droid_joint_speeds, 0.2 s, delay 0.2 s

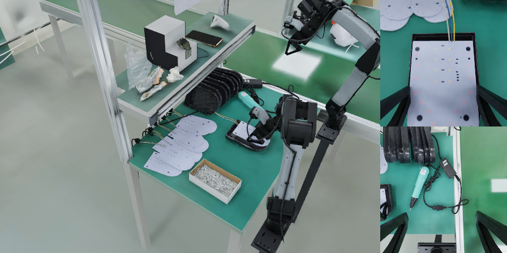R joints -12 78 98 -83 -7 -11, 281 -352 302, 46 3 -89, 1 -100 -2, 98. L joints -66 113 74 -36 -39 -65, 259 -14 56, 66 8 -75, 8 -100 -4, 91. Camera -85 952 1059, 41 -59 -70, -82 -58 0

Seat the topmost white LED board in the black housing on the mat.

[0.00, 0.00, 0.00, 0.00, 0.00, 0.00, 0.00, 0.00, 0.00, 0.01, -0.01, 0.00, 0.00, 0.20]
